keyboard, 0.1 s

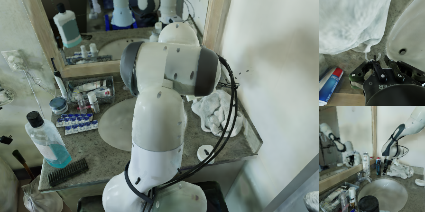R 124 836 822, -10 97 23, -92 0 -40, 35. Camera 867, 0 74 67, 100 0 0

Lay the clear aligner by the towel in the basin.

> f2
